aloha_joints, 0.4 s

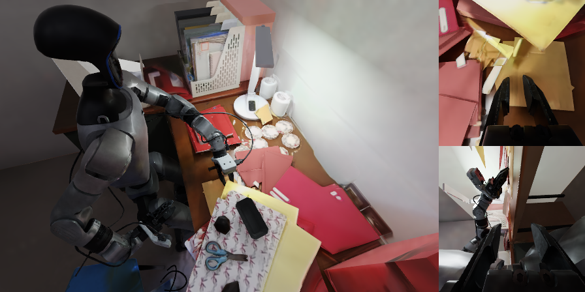R joints 41 -15 -10 14 66 38 73, 62 -164 7, 86 50 -8, -10 0 -100, 47. L joints -63 8 -66 27 -31 34 -28, 272 -149 13, 6 -71 -70, -100 -8 -1, 19. Camera 150 -427 647, 18 57 -80, 95 -30 0
[-1.094, 0.137, -1.143, 0.475, -0.542, 0.595, -0.494, 0.23, 0.724, -0.265, -0.176, 0.249, 1.146, 0.660, 1.275, 0.57]

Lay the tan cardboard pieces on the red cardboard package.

[-1.069, 0.118, -1.162, 0.534, -0.527, 0.545, -0.501, 0.22, 0.724, -0.265, -0.176, 0.249, 1.146, 0.660, 1.275, 0.55]
